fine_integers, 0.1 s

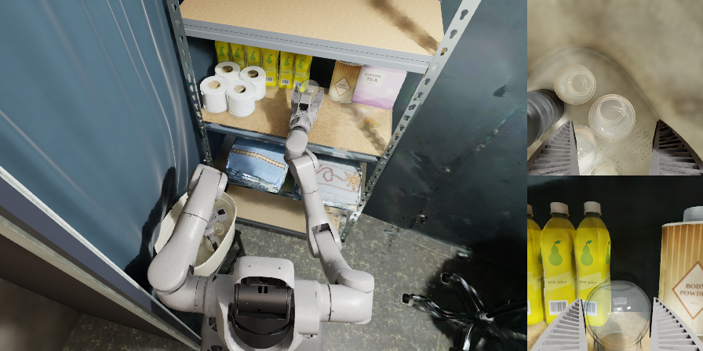R 820 -131 694, 98 -17 -4, -17 -99 0, 93. L 404 274 101, -5 -2 -100, -86 -51 6, 113. Camera -182 -8 1538, 56 3 -83, 6 -100 1
81956,-13085,69426,21742,-1835,20903,9320,40393,27421,10123,26919,-15271,-554,11345

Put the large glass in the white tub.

81957,-13194,70862,21692,-1900,20978,8843,40579,27213,11149,27089,-15333,-544,11424
